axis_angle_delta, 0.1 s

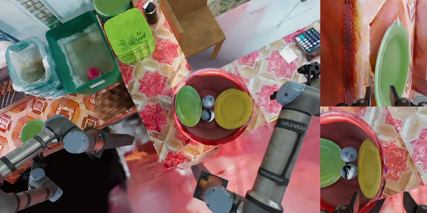R 521 -457 534, -8 31 -95, 31 -90 -32, 65. L -243 798 47, 57 63 -53, 35 40 85, 30. Camera 219 -114 1382, 11 14 -98, 35 -93 -10

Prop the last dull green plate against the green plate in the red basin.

right position: 0.0 0.0 0.0; gripper: 8.7
left position: 2.2 2.6 -2.0; rotation: 0.14 0.09 -0.99 0.2; gripper: 3.0
